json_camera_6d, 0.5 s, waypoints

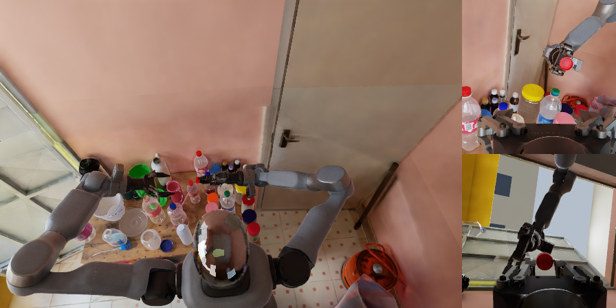R -133 109 1125, -93 1 -37, 33 -45 -83, 29. L -251 131 1154, 87 7 49, 33 66 -68, 101. Camera 1407, -2 -56 -83
{"right": {"position": [-0.133, 0.109, 1.125], "rotation": [0.171, 0.893, -0.417, 0.327, -0.450, -0.831], "gripper": 0.029}, "left": {"position": [-0.251, 0.131, 1.154], "rotation": [0.368, -0.751, -0.549, 0.331, 0.657, -0.677], "gripper": 0.101}}

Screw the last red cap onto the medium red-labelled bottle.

{"right": {"position": [-0.131, 0.101, 1.115], "rotation": [0.195, 0.973, -0.123, 0.188, -0.160, -0.969], "gripper": 0.012}, "left": {"position": [-0.312, 0.160, 1.191], "rotation": [0.382, -0.760, -0.526, 0.433, 0.650, -0.624], "gripper": 0.101}}
